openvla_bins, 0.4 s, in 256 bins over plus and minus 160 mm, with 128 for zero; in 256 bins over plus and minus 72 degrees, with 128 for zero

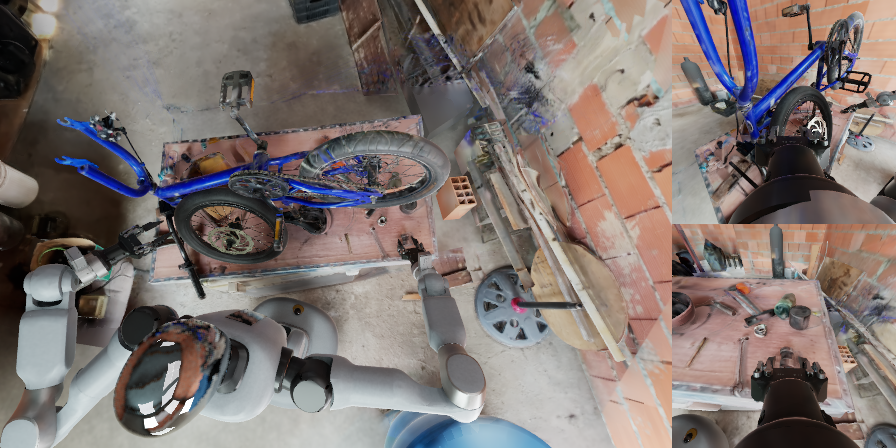R 284 63 1286, -11 -50 86, 99 -16 3, 54. L -530 12 974, 66 -49 57, 70 68 -21, 49. Camera 1269, -1 -28 -96

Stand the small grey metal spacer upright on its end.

129 128 128 128 128 128 113 128 128 128 128 128 128 126
